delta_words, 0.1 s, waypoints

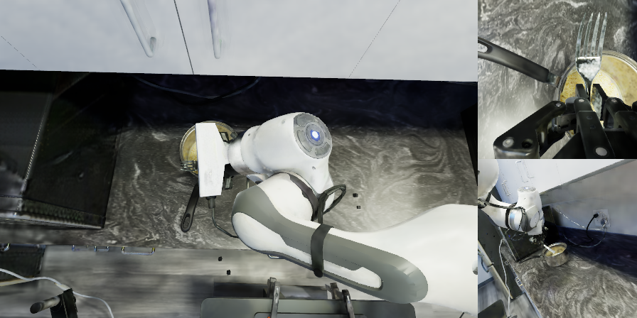R -71 653 190, -52 84 12, -9 -19 98, 13. Camera 842, 0 95 30, 100 0 0

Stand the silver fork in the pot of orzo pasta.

R left 19 down 3 away 21 tipnear 3 ccw 1 tipleft 6 close 12
